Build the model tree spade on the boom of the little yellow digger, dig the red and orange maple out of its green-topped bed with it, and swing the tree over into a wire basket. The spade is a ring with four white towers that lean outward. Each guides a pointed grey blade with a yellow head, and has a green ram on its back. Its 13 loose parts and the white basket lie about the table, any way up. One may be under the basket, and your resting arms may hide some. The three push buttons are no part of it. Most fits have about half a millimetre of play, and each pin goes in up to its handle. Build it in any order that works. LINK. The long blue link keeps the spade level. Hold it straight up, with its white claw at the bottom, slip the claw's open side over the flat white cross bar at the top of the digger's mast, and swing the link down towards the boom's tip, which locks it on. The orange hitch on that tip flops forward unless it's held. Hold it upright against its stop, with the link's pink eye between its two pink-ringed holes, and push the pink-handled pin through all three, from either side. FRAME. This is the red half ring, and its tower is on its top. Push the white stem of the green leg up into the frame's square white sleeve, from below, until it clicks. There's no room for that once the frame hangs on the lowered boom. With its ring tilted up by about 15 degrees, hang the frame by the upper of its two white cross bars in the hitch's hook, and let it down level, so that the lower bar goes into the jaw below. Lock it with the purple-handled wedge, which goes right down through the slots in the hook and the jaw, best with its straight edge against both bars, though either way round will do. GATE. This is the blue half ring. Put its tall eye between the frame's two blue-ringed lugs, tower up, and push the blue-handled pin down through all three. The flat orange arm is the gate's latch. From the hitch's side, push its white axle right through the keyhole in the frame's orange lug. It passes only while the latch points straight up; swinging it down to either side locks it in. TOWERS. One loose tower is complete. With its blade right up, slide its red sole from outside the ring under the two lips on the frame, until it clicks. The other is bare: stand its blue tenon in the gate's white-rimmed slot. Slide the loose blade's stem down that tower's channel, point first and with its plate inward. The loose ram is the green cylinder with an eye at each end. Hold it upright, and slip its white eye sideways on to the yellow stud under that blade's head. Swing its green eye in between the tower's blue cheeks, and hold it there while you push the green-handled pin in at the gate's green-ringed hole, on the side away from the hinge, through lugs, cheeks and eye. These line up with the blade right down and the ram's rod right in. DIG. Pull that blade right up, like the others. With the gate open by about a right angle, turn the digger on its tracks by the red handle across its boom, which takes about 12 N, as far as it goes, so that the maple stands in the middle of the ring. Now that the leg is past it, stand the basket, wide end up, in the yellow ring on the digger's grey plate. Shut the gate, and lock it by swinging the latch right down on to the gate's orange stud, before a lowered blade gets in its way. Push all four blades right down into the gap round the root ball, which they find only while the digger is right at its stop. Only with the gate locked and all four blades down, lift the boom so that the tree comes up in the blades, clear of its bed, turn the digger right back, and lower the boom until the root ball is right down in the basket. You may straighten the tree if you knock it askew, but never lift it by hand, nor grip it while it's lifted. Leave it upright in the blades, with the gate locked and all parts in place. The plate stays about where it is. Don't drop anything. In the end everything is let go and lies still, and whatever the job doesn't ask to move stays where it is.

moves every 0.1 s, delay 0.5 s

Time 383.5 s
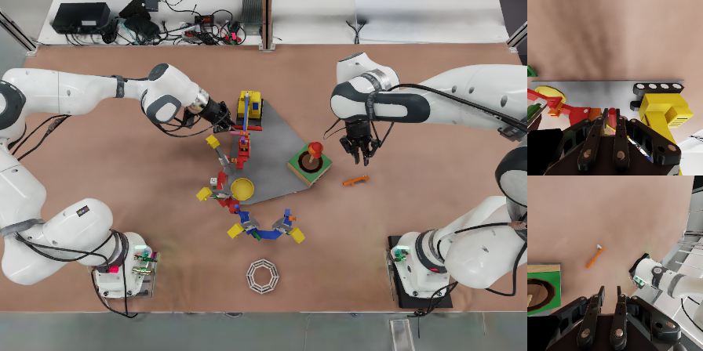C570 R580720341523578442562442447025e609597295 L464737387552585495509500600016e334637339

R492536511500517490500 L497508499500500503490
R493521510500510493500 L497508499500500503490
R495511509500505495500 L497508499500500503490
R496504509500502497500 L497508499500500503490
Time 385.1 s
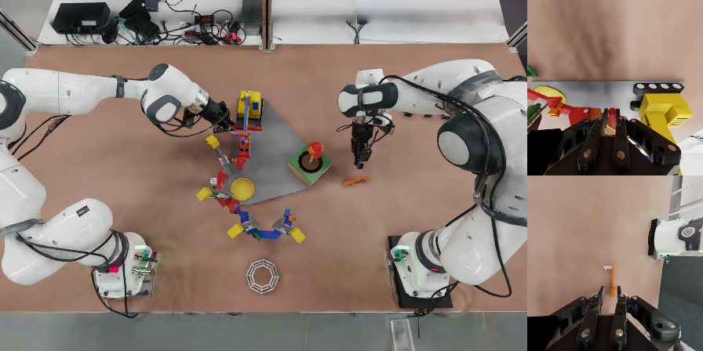C570 R585748348506575434508434425025e601609313 L464737387552585495509500600016e334637339

R501498499 L497508499500500503490
R501499499 L497508499500500503490
L497508499500500503490
L497508499500500503490
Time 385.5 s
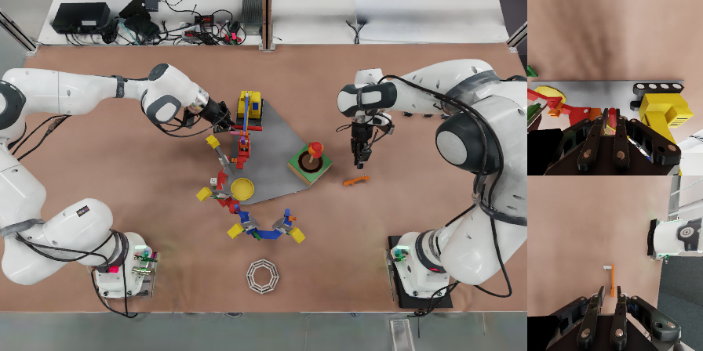C570 R585747348506575434508434426025e601609313 L464737387552585495509500600016e334637339

L497508499500500503490
L497508499500500503490
L497508499500500503490
L497508499500500503490
L497508499500500503490
L497508499500500503490
R502504495500501499494 L497508499500500503490
R503510490499502498494 L497508499500500503490
R504517485499502498495 L497508499500500503490
R503522483499502498500 L497508499500500503490
R501522487 L497508499500500503490
R498523488 L497508499500500503490
R496522490 L497508499500500503490
R495522491 L497508499500500503490
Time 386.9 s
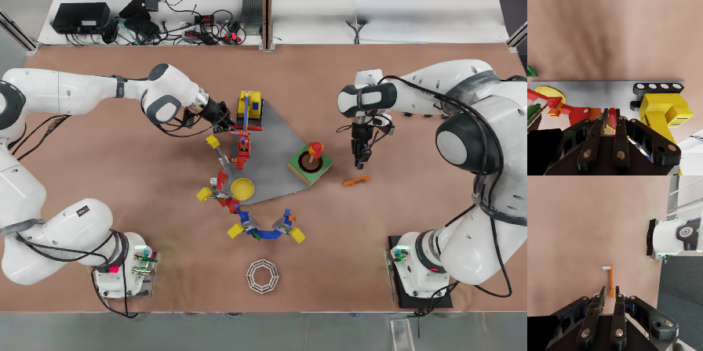C570 R586748346506574433507432427019e601609313 L464737387552585495509500600016e334637339

R495520492 L497508499500500503490
R496518495 L497508499500500503490
R496517495 L497508499500500503490
R496517495 L497508499500500503490
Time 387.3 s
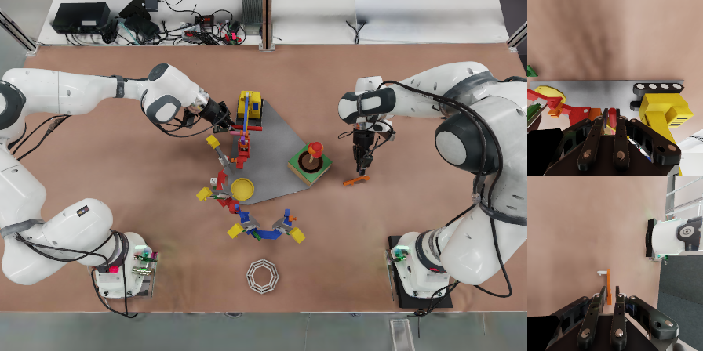C570 R587751342507573432506432427020e600609313 L464737387552585495509500600016e334637339

R496518494 L497508499500500503490
R496518494 L497508499500500503490
R495516496 L497508499500500503490
R495514498 L497508499500500503490
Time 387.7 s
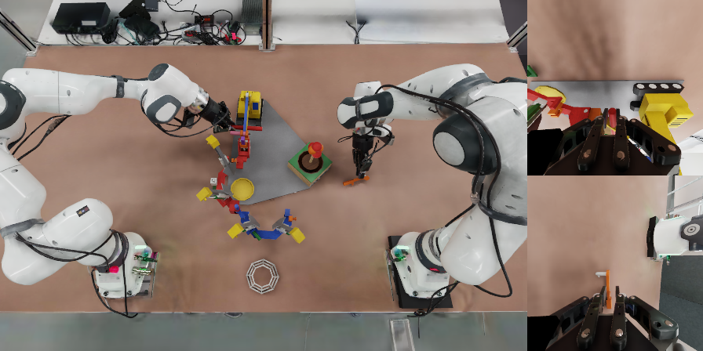C570 R587754340507573432505432427020e600610314 L464737387552585495509500600016e334637339

R495512500 L497508499500500503490
R495511501 L497508499500500503490
R495511501 L497508499500500503490
R496510500 L497508499500500503490
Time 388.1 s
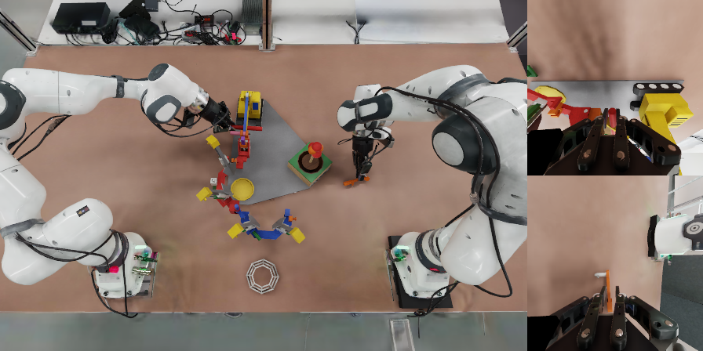C570 R588756338507573432505432427020e600610314 L464737387552585495509500600016e334637339

R498508500 L497508499500500503490
R499505500 L497508499500500503490
L497508499500500503490
R500499502 L497508499500500503490
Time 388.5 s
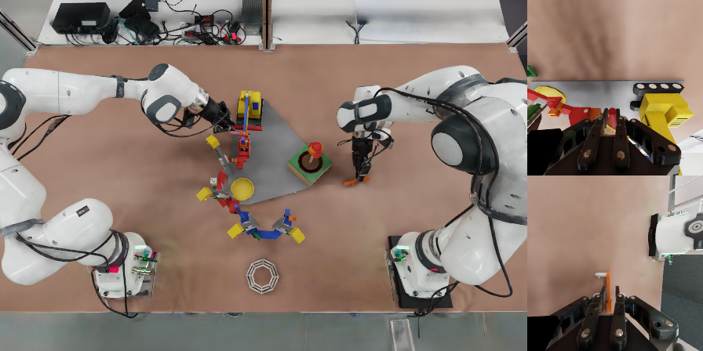C570 R587756338507573432504432427020e599610314 L464737387552585495509500600016e334637339

R499497502 L497508499500500503490
R499497502 L497508499500500503490
R499497502 L497508499500500503490
R500497502 L497508499500500503490
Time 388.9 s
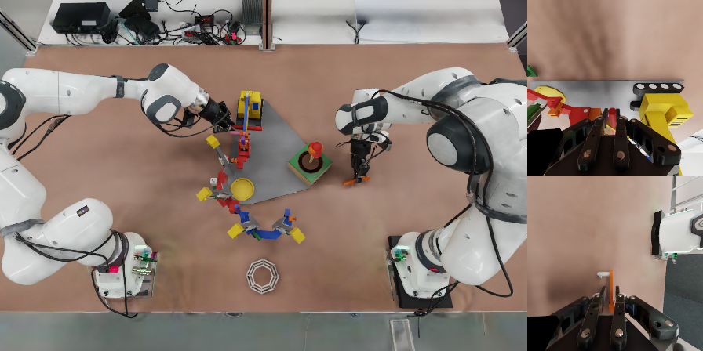C570 R587759338506574433505432427020e598612315 L464737387552585495509500600016e334637339

R500498501 L497508499500500503490
R501498500 L497508499500500503490
R501498499 L497508499500500503490
R501498499 L497508499500500503490
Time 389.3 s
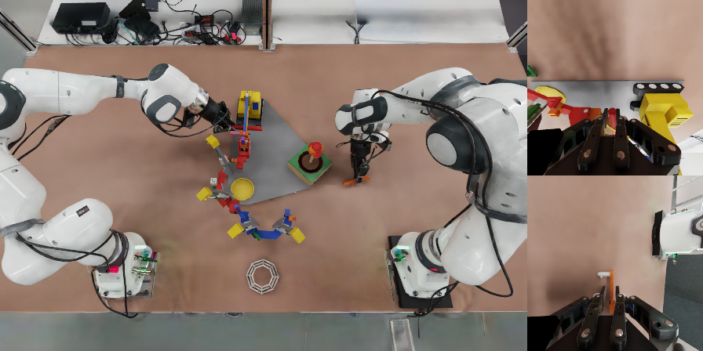C570 R586759338506574433505432426020e598612315 L464737387552585495509500600016e334637339

R501498499 L497508499500500503490
R501498499 L497508499500500504490
R501498499 L497508499500500504490
R501498499 L497508499500500503490
R500498499 L497508499500500503490
R500498499 L497508499500500504490
R500498499 L497508499500500504490
L497508499500500504490
L497508499500500504490
L497508499500500504490
L497508499500500504490
L497508499500500504490
L497508499500500504490
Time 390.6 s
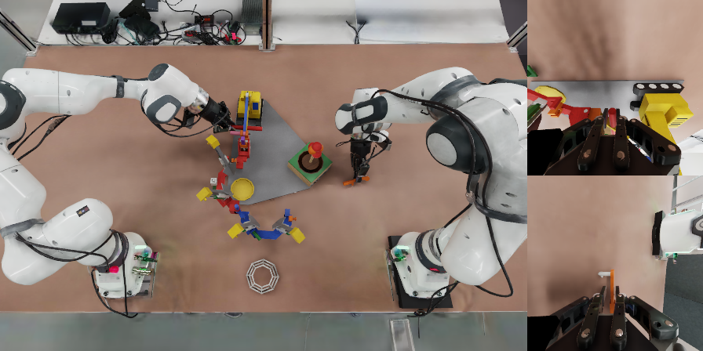C570 R586759338506574433505432426020e598612315 L464737387552585495509500600016e334637339

L497508499500500504490
R501500500500500500480 L497508499500500504490
R501500500500500500480 L497508499500500504490
R501500499500500500481 L497508499500500504490
R500501500501500500494 L497508499500500504490
R500502500501500500494 L497508499500500504490
R500502500501500500494 L497508499500500504490
L497508499500500504490
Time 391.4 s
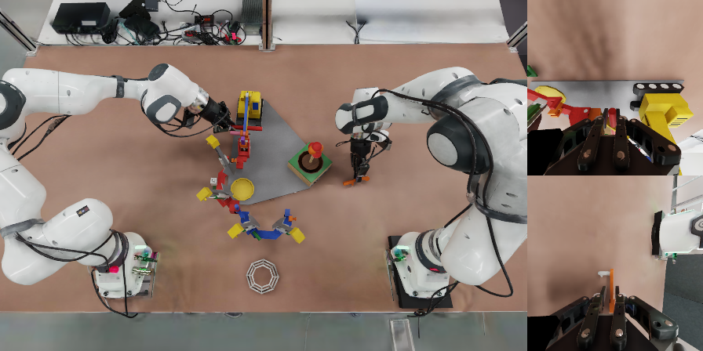C570 R586758338506573432505432427006e598612315 L464737387552585495509500600016e334637339

L497508499500500504490
L497508499500500504490
L497508499500500504490
R500492500 L497508499500500504490
R500484500 L497508499500500504490
R499469500501501501494 L497508499500500504490
R498456500501501502494 L497508499500500504490
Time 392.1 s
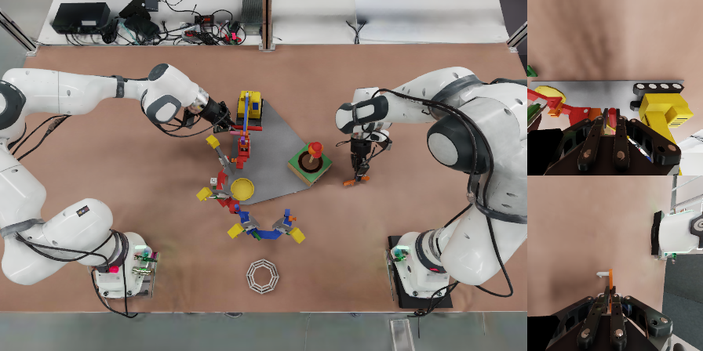C570 R586758338506574433505432427006e598611315 L464737387552585495509500600016e334637339

R491439503503504509494 L497508499500500504490
R484428505505506514494 L497508499500500504490
R472421510506509520494 L497508499500500504490
R462419512507511525494 L497508499500500504490
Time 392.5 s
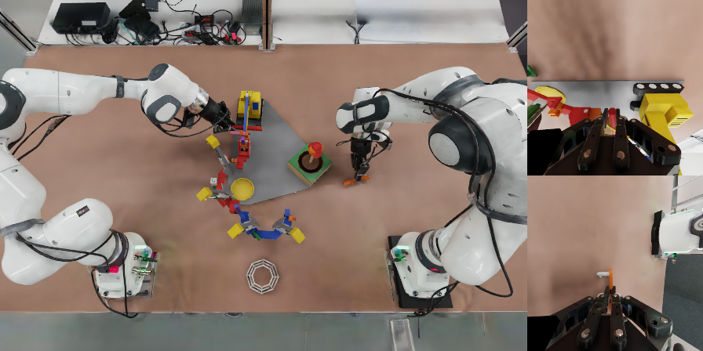C570 R586757339505574433506433426006e600609313 L464737387552585495509500600016e334637339

R454421515507511527494 L497508499500500504490
R450426517508511527494 L497508499500500504490
R447431519507511527494 L497508499500500504490
R445434520507510527494 L497508499500500504490
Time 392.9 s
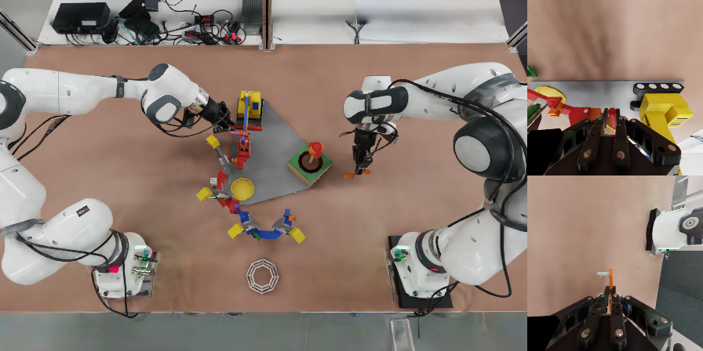C570 R581740342493578438509438422006e608602304 L464737387552585495509500600016e334637339

R443437522507510527494 L497508499500500504490
R442439524508510526494 L497508499500500504490
R440441527508510526494 L497508499500500504490
R437443528509510526494 L497508499500500504490
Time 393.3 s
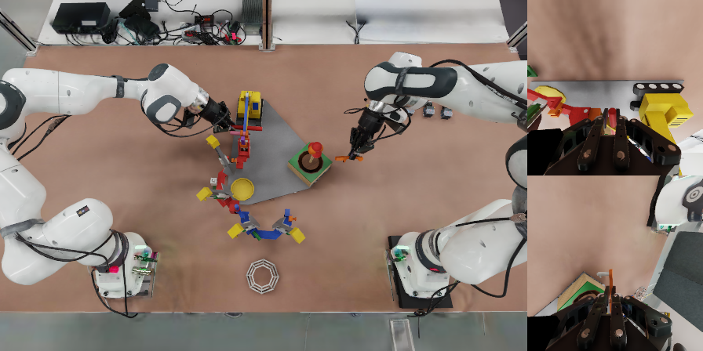C570 R566718349464578449514450414006e618594292 L464737387552585495509500600016e334637339

R433444529510510526494 L497508499500500504490
R431445530510510526494 L497508499500500504490
R428447531510510527494 L497508499500500504490
R426449531510510527494 L497508499500500504490
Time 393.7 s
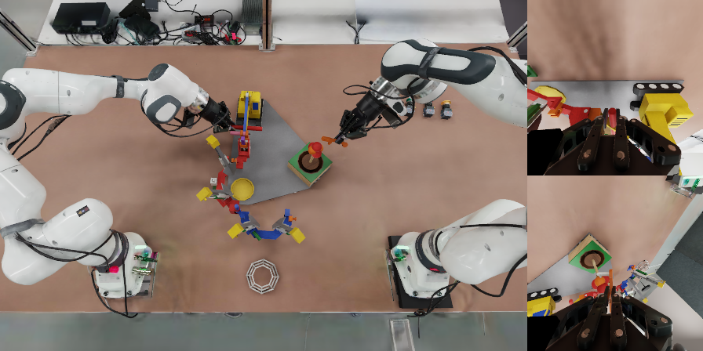C570 R551701355440569459516461410006e623592286 L464737387552585495509500600016e334637339

R426455531510510527494 L497508499500500504490
R427462531510510527494 L497508499500500504490
R432478529510510525494 L497508499500500504490
R438491527509509523494 L497508499500500504490
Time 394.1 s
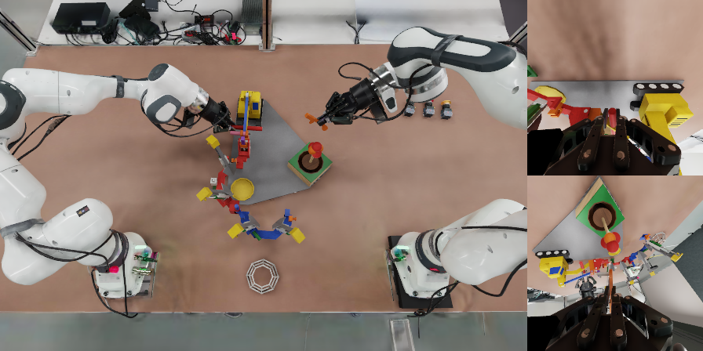C570 R531683364416549477513477404006e624591283 L464737387552585495509500600016e334637339

R449504522507507517494 L497508499500500504490
R458509518505504514494 L497508499500500504490
R469506513503501509494 L497508499500500504490
R478501510502499506494 L497508499500500504490
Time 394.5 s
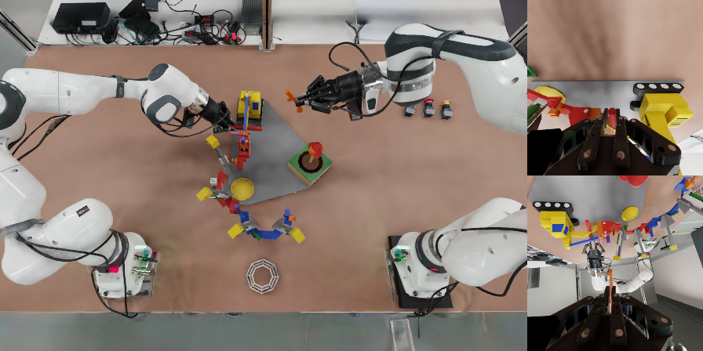C570 R512668371403523493505491401006e621592284 L464737387552585495509500600016e334637339

R483497508502498504494 L497508499500500504490
R485494506501498503494 L497508499500500504490
R486494505501498503494 L497508499500500504490
R487496505500498503494 L497508499500500504490
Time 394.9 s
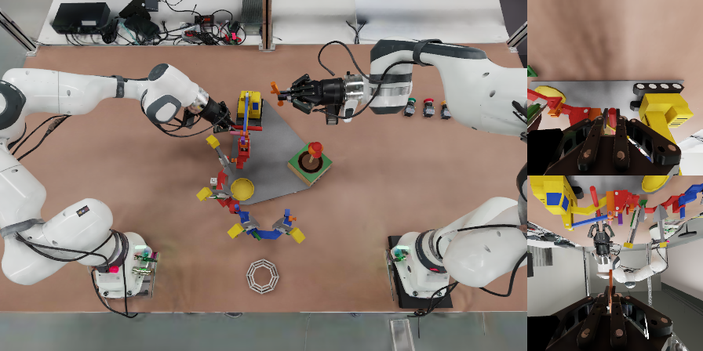C570 R503669375401510502498497400006e615593288 L464737387552585495509500600016e334637339

R488498504 L497508499500500504490
R490502504 L497508499500500504490
R494503503 L497508499500500504490
R498502502 L497508499500500504490
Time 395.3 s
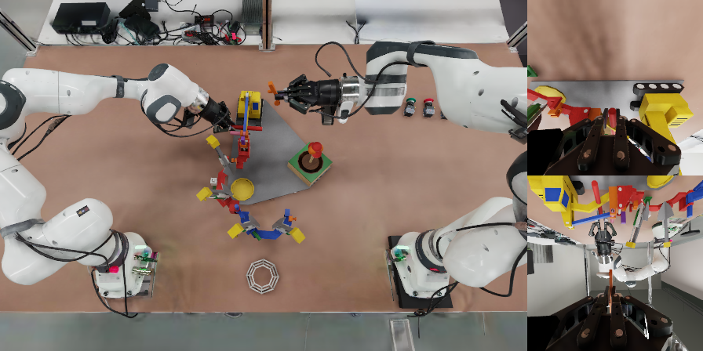C570 R501669377400508502498499400006e613594291 L464737387552585495509500600016e334637339

R501500500 L497508499500500504490
R503498499 L497508499500500504490
R503497499 L497508499500500504490
R503497499 L497508499500500504490
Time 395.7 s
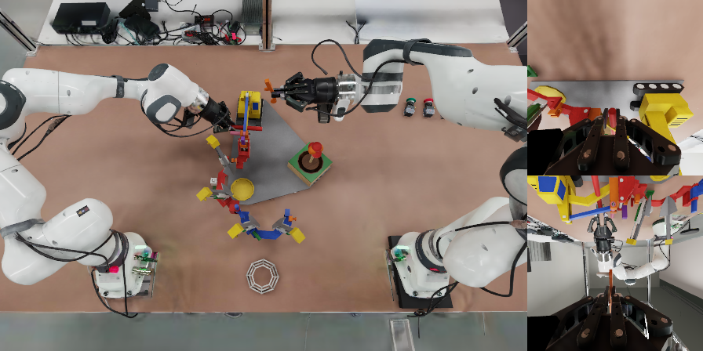C570 R498669378400506500500499400006e611595292 L464737387552585495509500600016e334637339

R503497498 L497508499500500504490
R502497497 L497508499500500504490
R502497497 L497508499500500504490
R501497497 L497508499500500504490
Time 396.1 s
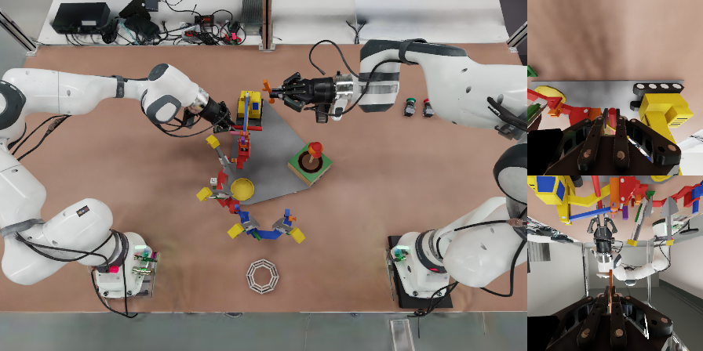C570 R498670378400506500500498400006e610596293 L464737387552585495509500600016e334637339

R502498497 L497508499500500504490
R502499498 L497508499500500504490
R502500498 L497508499500500503490
R502501498 L497508499500500504490
R502501498 L497508499500500504490
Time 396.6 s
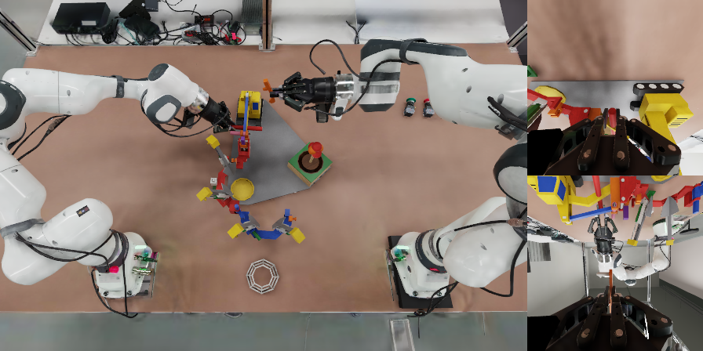C570 R498669378400505500500499400006e610596293 L464737387552585495509500600016e334637339

R501501499 L497508499500500504490
L497508499500500504490
L497508499500500504490
L497508499500500504490
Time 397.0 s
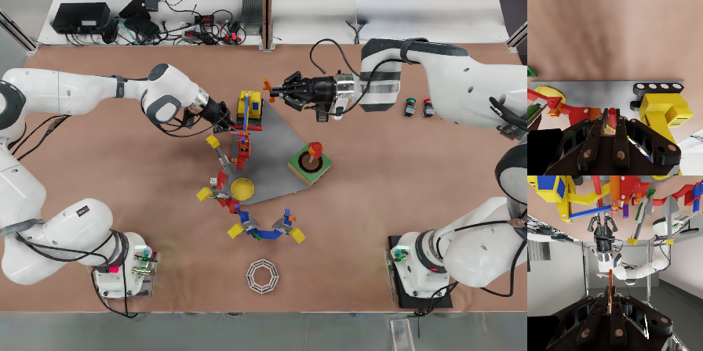C570 R498669378400505500500499400006e611596293 L464737387552585495509500600016e334637339

L497508499500500504490
L503506495500498503490
L510505492499496503490
L518504488499494502490
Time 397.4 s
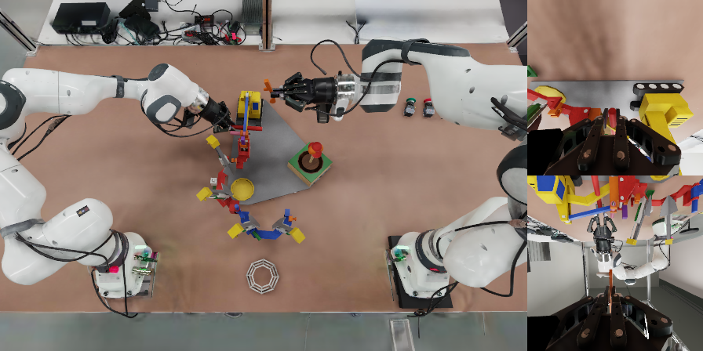C570 R498669378400505500500498400006e611595293 L464737387552585495509500600016e334637339

L526502484498492502490
L534501481498490501490e549466499
L540500479498489501490e557462497
L542499480498486501490
L544499482499485501490
L544499484499484501490
L544499486499484500490e577465484
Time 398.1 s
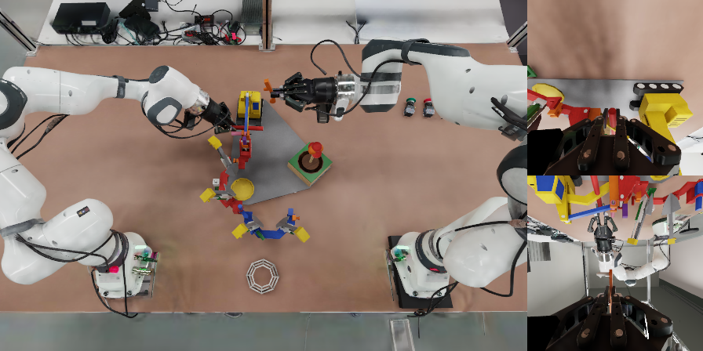C570 R499669378400505500500498400006e611595293 L466737386552585498503500600016e338633338

L544499489499484500490e581467479
L543499491499484500490
L543499493500484500490
L542499495500484500490
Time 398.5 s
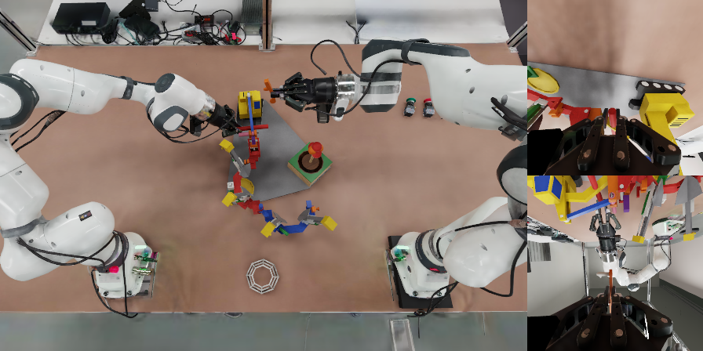C570 R499669378400506500499498400006e611595293 L472737385552585506488501599016e351623336

L542499497500484499490
L542499499500484499490
L542499501500485498490
L542499503500485498490
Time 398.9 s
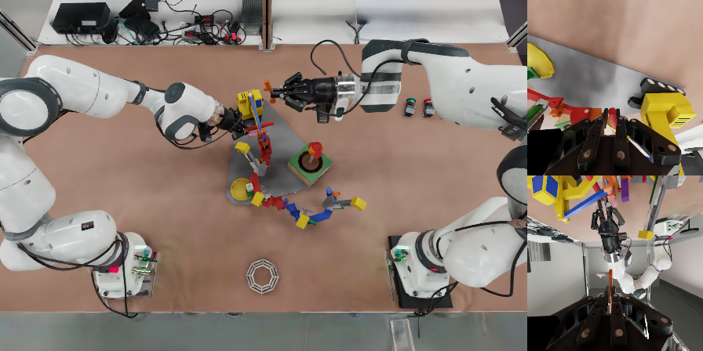C570 R499669378400506500499498400006e611595293 L478737384549586514470501596016e370614329

L542499504500486498490
L542498505501488497490
L541498506501490497490
L541497507501491496490
